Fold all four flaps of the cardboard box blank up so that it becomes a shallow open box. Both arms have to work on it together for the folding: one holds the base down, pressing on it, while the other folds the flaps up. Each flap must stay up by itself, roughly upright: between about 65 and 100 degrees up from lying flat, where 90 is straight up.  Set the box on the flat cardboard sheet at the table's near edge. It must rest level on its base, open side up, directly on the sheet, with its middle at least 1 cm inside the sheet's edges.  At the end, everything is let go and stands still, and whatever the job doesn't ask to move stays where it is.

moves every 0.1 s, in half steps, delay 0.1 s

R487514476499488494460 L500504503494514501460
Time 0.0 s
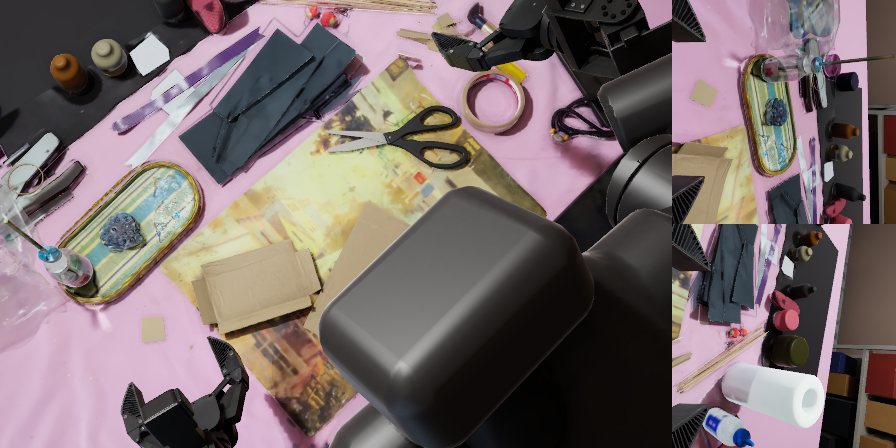C579 R533740372435562545558501581108e609723275 L445772266460559570586497551109e507699153

R473530455501476488460 L500508507489528502460
R480526462500480490460 L492500509494520505460
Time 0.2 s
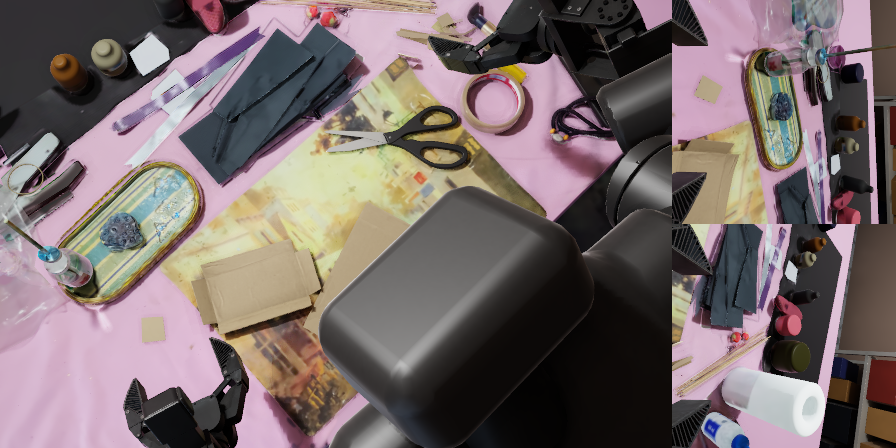C579 R530742368434564540551499586087e611721275 L446774266468562571591499542089e504699152

R480530459498480489460 L492498509494520505460e442502489
R473534452499476487460 L499506509489530502460e423502488
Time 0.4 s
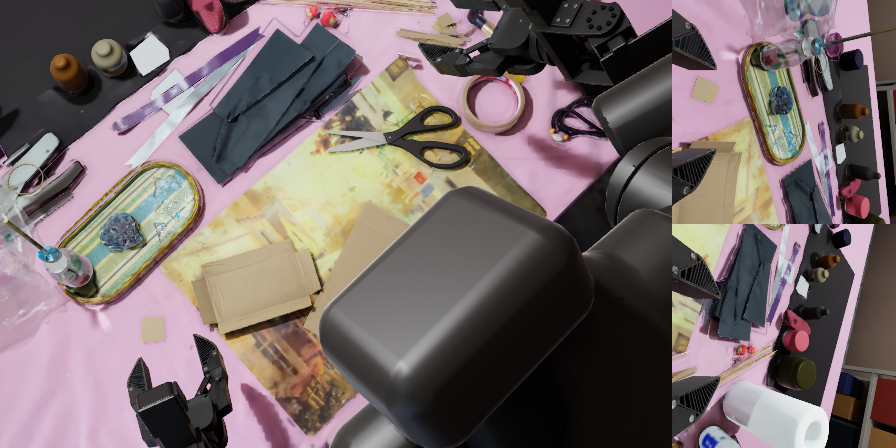C579 R528745365434566536546497589061e614719276 L445774267472563572593501536062e497700151

R480526462500482490460 L494500508493522503460
R480528462500482490460e531476522 L492498509495520504460
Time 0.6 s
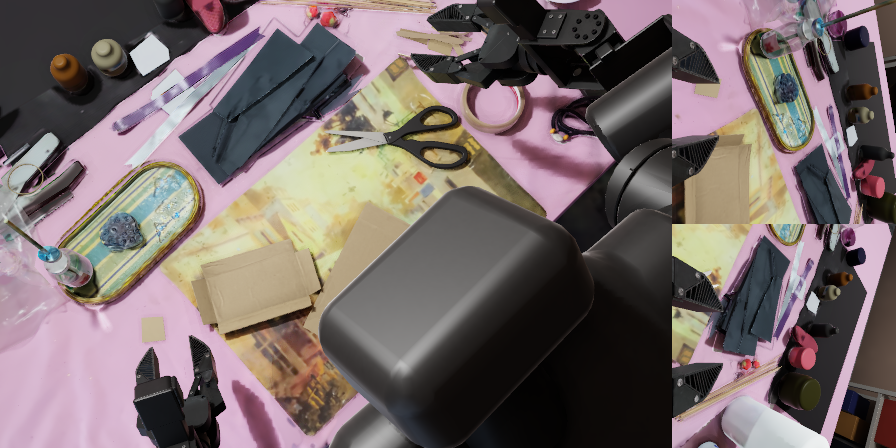C579 R526748360434569531539496592034e617717278 L445774268478566572596503527035e491700150

R473532452501474488466e536474535 L499504509491528503465
R481526460500480490479 L493502507492520504478
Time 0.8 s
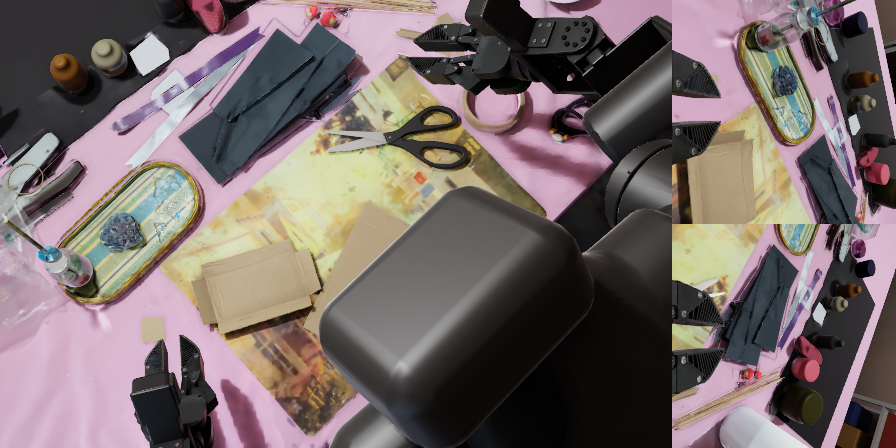C579 R523750356434571525530494595007e620715281 L446775268485568572598504517008e486700150

R481528460500482490493 L493502507492520504492
R473534452499476487500 L497506508491528503500
